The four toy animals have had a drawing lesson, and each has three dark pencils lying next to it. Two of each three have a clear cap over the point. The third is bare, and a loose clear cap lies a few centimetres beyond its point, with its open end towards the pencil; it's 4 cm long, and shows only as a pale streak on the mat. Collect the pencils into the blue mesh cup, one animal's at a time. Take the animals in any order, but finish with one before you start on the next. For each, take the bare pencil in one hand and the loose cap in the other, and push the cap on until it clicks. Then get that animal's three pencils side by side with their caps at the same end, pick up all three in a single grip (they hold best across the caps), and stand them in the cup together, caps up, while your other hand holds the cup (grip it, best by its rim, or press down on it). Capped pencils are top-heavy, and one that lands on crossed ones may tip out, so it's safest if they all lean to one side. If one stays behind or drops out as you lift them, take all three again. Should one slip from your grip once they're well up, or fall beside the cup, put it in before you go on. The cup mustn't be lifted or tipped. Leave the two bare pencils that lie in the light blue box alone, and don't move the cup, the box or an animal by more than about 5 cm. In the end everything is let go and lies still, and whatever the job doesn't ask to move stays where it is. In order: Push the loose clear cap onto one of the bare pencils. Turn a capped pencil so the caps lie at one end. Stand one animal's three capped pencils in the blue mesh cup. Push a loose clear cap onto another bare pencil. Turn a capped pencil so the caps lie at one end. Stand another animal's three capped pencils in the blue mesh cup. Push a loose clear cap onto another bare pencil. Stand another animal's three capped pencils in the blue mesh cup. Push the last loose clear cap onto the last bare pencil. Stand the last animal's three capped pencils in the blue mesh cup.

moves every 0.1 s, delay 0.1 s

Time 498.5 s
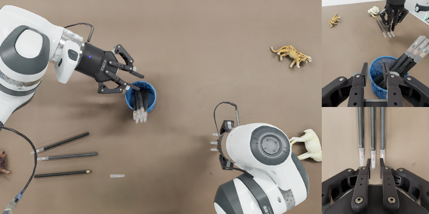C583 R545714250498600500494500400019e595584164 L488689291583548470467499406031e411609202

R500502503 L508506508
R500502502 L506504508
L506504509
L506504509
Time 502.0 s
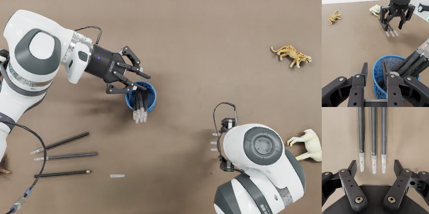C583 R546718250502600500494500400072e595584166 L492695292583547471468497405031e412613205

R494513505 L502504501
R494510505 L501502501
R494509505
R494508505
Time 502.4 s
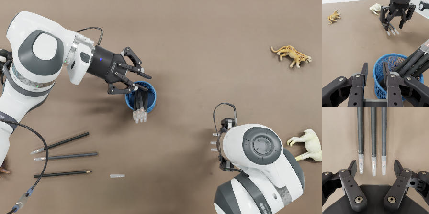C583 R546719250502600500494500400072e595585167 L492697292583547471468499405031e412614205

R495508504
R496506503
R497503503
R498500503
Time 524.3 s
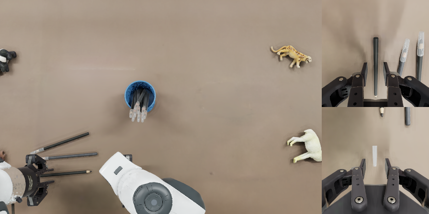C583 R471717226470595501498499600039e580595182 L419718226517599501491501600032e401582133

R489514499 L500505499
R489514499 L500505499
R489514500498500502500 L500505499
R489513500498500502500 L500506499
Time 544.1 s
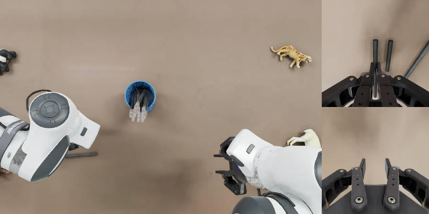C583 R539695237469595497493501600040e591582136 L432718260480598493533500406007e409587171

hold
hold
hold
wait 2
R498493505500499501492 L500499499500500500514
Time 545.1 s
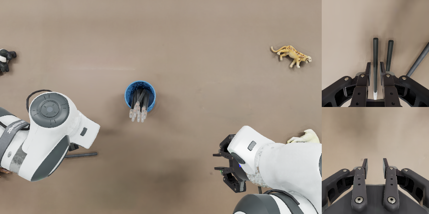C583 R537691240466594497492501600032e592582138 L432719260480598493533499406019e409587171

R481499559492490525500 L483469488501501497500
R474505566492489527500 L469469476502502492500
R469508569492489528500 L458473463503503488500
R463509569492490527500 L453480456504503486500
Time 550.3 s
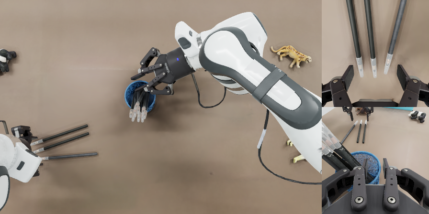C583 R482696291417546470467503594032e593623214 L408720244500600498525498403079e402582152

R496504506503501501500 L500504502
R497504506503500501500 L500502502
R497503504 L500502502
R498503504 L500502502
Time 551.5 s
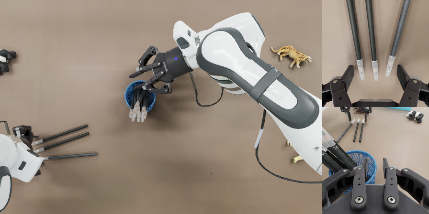C583 R481697293416546471468500595032e593624214 L408721244500600499525499403079e402582153

R501500499500500499468 L500499500501500500460
R501500499500500499468 L500499499500500500460
R501500499500500500483 L500499499500500500460
R501500499500500500494 L500498499500500500460
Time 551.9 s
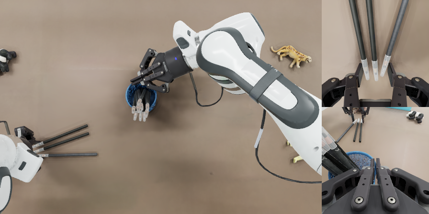C583 R481697293416547471468500595006e593624214 L408722245500600500525500403048e402582153

R501500499500500500494 L500499498500500500461
R501500499500500500494 L500498497500500500470
L500498497499500500470
L500497497500500500470
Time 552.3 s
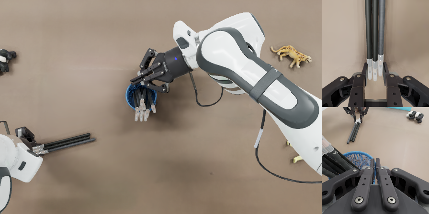C583 R481697293416547471468500595006e593624214 L408721245500600500525500403029e402582153

L500497498
L500497498
L500497498
L500497498
L500497498
L500497498
L500497498
L500497498
L500497498
L500497498
L500497498
L500498499
hold
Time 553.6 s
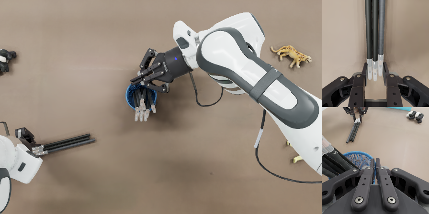C583 R481697293416547471468500595006e593624214 L408721244500600500525500403029e402582152

hold
hold
hold
R501501499 L500492500
R501502499 L500484500
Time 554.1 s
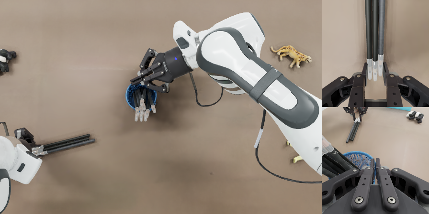C583 R481697293416547471468500595006e593624214 L408720244500600500525500403029e402582151

R501502499 L500468501
R501502499 L500455503
R501502499 L501437504
R501502499 L502425505
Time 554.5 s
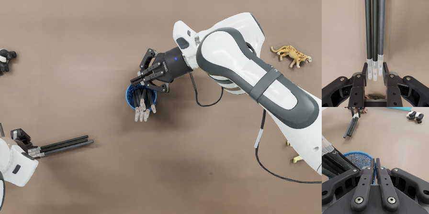C583 R481697293416547471468500595006e593624214 L408713243500600499525499403029e402582145

R501502499 L507428507499497499490
R501502499 L512436509498494498490
R501502500 L522450513492483494490
R500502500 L530461518486474491490
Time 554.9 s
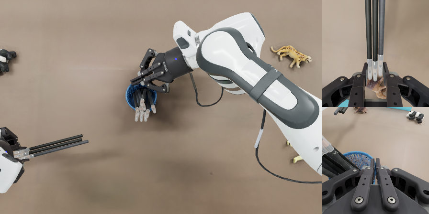C583 R481697293416547471468500595006e593624214 L411691243503600498527497404029e401582133

R500502500 L538469524481468489490
R500502500 L543475530478465488490
R500502500 L545480536475465490490
R500502500 L545483538472466491490
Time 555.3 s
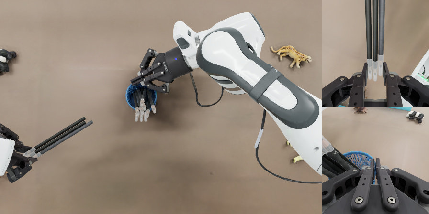C583 R481697293416547471468500595006e593624214 L423678243520597485553477418029e401582137

R500502500 L545484539470467493490
R500502500 L545483539468467494490
R500502500 L545483539467468495490
R500502500 L544482539467468496490
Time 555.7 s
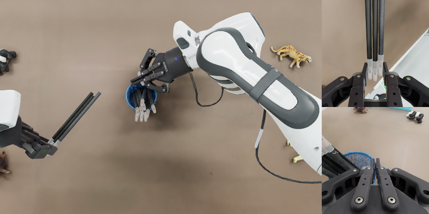C583 R481697293416547471468500595006e593624214 L436670248536589470570454445029e402582152

R500502500 L543482539465471498490
R500502500 L542482538463473500490
R500502500 L541483538461475501490
R500502500 L542485538461476502490
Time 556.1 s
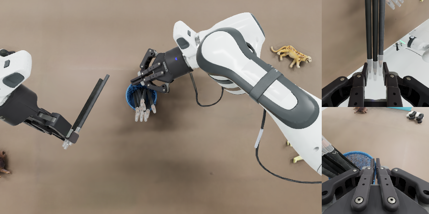C583 R481697293416547471468500595006e593624214 L453659254554571454577436492029e403586169

R500502500 L542486538460478503490
R500502500 L543487537459480504490
R500502500 L542486537458483505490
R500502500 L542487537457485506490
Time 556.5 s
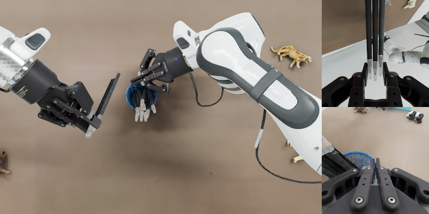C583 R481697293416547471468500595006e593624214 L466651259565553445574440530029e404592182

R500502500 L538492535456487506490
R500502500 L535499533457488506490
R500502500 L527513529467491505490
R500502500 L522524524477494504490
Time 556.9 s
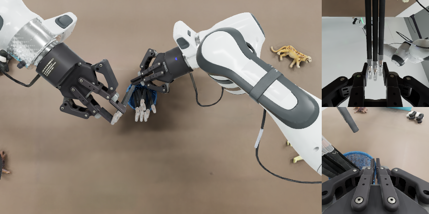C583 R481697293416547471468500595006e593624214 L481643264573527437568465564029e407602195

R500502500 L513528519487496503490
R500502500 L507528516492497502490
R500502500 L502523516495497502490
R500502500 L500518517496497502490
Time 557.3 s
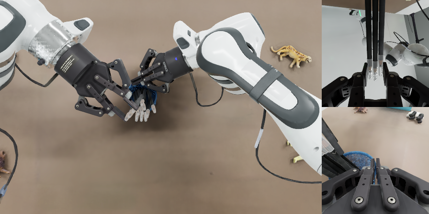C583 R481697293416547471468500595006e593624214 L486647265573520435568474568029e408606200

R500502500 L499516517496497502490
R500502500 L499516517496497502490
R500502500 L499516517496497502490
R500502500 L499516517496497502490
R500502500 L499514516497497502490
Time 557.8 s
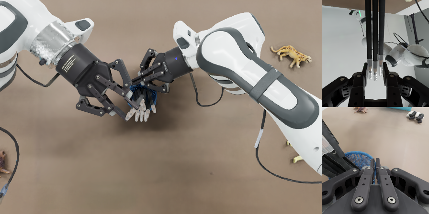C583 R481697293416547471468500595006e593624214 L486648266574520435568475569029e408607200

R500502500 L498510513497498501490
R500502500 L498505508
R500502500 L499501504
R500502500 L499498500
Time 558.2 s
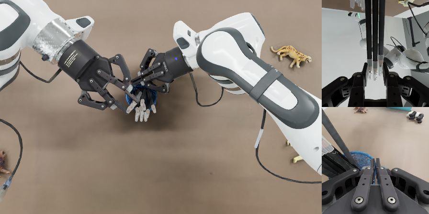C583 R481697293416547471468500595006e593624214 L486652270575519436566478571029e408610203

R500502500 L500497498
R500502500 L500497497
R500502500 L499498496
R500502500 L499499496
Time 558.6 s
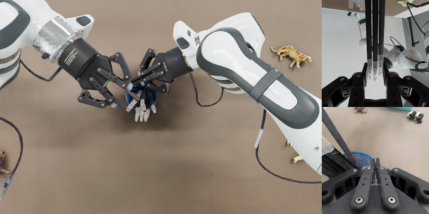C583 R481697293416547471468500595006e593624214 L486651270575519436566478571029e408611204

R500502500 L499499496
R500502500 L499499496
R500502500 L499499497
R500502500 L499499497
R500502500 L499499497
R500502500 L499499498
R500502500 L499499498
R500502500 L499500498
R500502500 L499500498
R500502500 L499501498
R500502500
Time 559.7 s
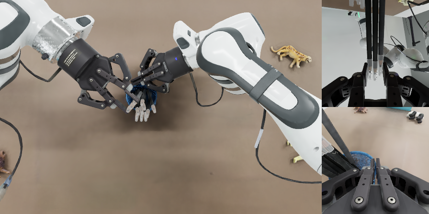C583 R481697293416547471468500595006e593624214 L486651270575519436567478571029e408610203

R500502500
R500502500
R500502500
R500502500
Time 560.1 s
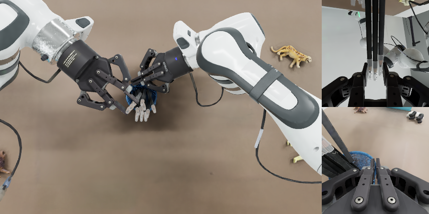C583 R481697293416547471468500595006e593624214 L486651269575519436567478571029e407610203

R500502500
R500502500
R500502500 L501508503
R500502500 L500516504
R500502500 L500530507
R500502500 L499542509
R500502500 L499551511
R500502500 L499555512
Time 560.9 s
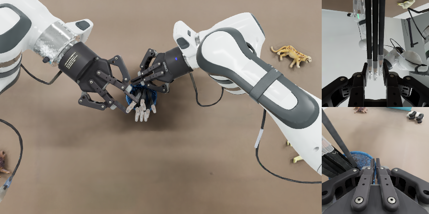C583 R481697293416547471468500595006e593624214 L485656270576518438565479573029e407611204

R500502500 L499545510502503500490
R500502500 L499541508503503501490
R500502500 L499535508503503502490
R500502500 L499532507503504502490
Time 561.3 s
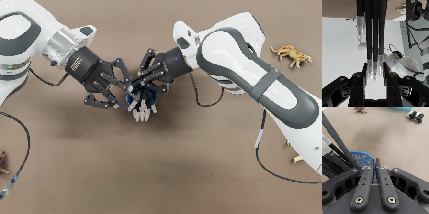C583 R481697293416547471468500595006e593624214 L485667272577516439563478574029e408615207

R500502500 L499531506503504502490
R500502500 L499531506503505502490
R500502500 L499530506503505502490
R500502500 L499526505502505503490
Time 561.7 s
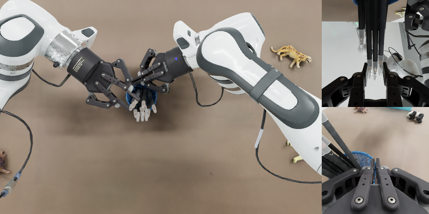C583 R481697293416547471468500595006e593624214 L485671273578516439563477574029e408617208

R500502500 L499525505502504503490
R500502500 L500524505502504502490
R500502500 L500525505503504502490
R500502500 L500526505503505502490
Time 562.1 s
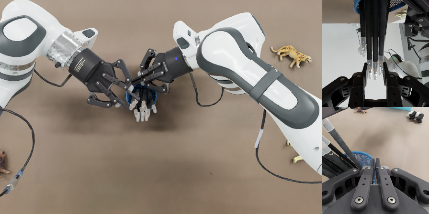C583 R481697293416547471468500595006e593624214 L485674274578516439563478575029e408618209

R500502500 L500524505503505502490
R500502500 L500521504502505502490
R500502500 L500519504502505502490
R500502500 L500518504502505502490
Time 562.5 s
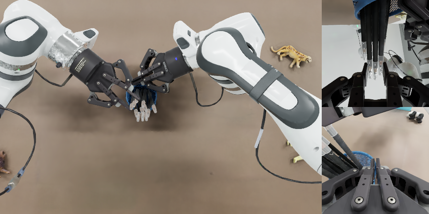C583 R481697293416547471468500595006e593624214 L485676274578516439563478574029e408619210

R500502500 L500518503502505502490
R500502500 L500518503502505502490
R500502500 L500518504502504502490
R500502500 L500517504502503502490
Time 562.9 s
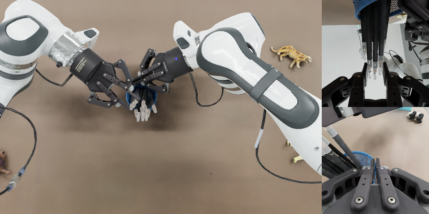C583 R481697293416547471468500595006e593624214 L485676274577517438564478574029e408620211

R500502500 L500517504502503502490
R500502500 L501511505502502501490
R500502500 L502503507
R500502500 L501500507
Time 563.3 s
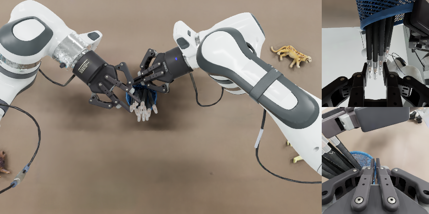C583 R481697293416547471468500595006e593624214 L485680273575517436566479572029e408622212

R500502500 L501500504503499501520
R500502500 L500501501503499501521
R500502500 L499501499503499501521
R500502500 L499499499503499500517
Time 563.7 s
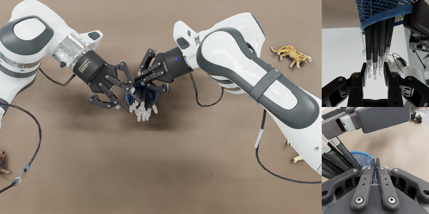C583 R481697293416547471468500595006e593624214 L485681273574518436567479571040e408623212

R500502500 L500495499
R500502500 L500494500
R500502500 L500493500
R500502500 L500493500
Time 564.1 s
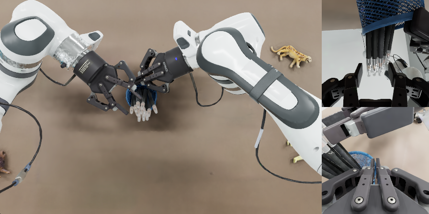C583 R481697293416547471468500595006e593624214 L484682273574519436567478571050e408623213

R500502500 L500493500
R500502500 L500493499
R500502500 L500493499
R500502500 L500492498
R500502500 L500493498
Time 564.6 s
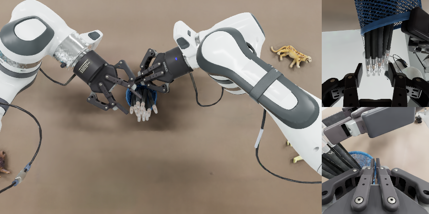C583 R481697293416547471468500595006e593624214 L485682274574519436567477571050e408623212

R500502500 L500495498
R500502500 L500498497
R500502500 L500500498
R500502500
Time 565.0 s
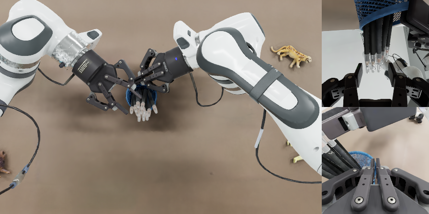C583 R481697293416547471468500595006e593624214 L485680273575520436567477571050e408622211

R500502500
R500502500
R500502500
R500502500
R500502500
R500502500
R500502500
R500502500
R500502500
R500502500
R500502500
R500502500499500500526 L497497504
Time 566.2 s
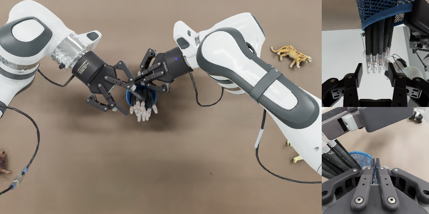C583 R481697293416547471468500595006e593624214 L484680273575520437566477571050e408621211

R500502500499500500526 L494495506
R500502500499500500526 L489492510
R499499501500500500516 L486488513
R497490502 L476483518
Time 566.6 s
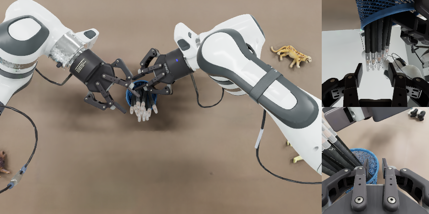C583 R482699292417547471468501595030e593624214 L483679275576520438565476572050e407621211

R496485502 L468479523
R497478503 L460484523501502506500
R498472503 L455491521505502512500
R508464503500500499500 L451501515510502518500
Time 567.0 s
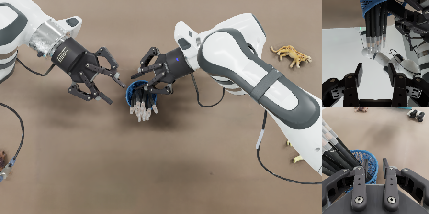C583 R482697292417547472468500595031e593623214 L474672280577522439564474572050e404621212

R518458504 L447506508513503522500
R541459503501501492500 L444505503515503524500
R560464501502501486500 L442504501517502524500
R575470497504500481500 L445504501517502523500
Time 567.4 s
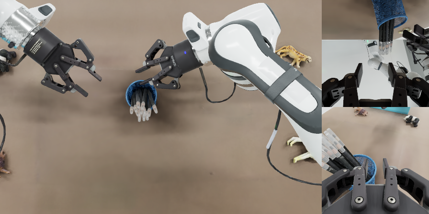C583 R488687295417549473468498595031e596617211 L458672284571542443569477569050e402618210

R582473493505500478500 L449505498516502522500
R582475491505501477500 L462507495512502518500
R579477491505501477500 L472509493508502514500
R567480491504501480500 L484510492504502510500
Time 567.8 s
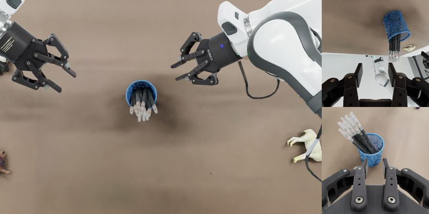C583 R509680296426563476467498594031e601607203 L445671286562561451572479566050e401611204

R556483492504501483500 L491512493502502507500
R539488494502501487500 L494512494501502506500
R527492495501501489500 L495511495501502506500
R514496496500501492500 L494509495501502505500
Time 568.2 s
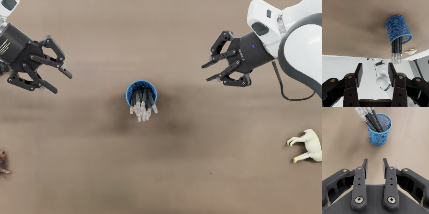C583 R529675294437575480467498594031e604599195 L442671286560565453573479565050e401608202

R506497497500501495500 L494508495501502505500
R502497498499501496500 L496506495500502504500
R502497499499501496500 L497503496500501503500
R502496500500501496500 L499501498
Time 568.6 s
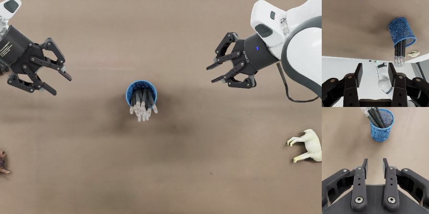C583 R532675293440578480467498594031e604597193 L441673285557567453574482564050e402608201

R502495500500501497500
R500494500
R499495500
R498497500
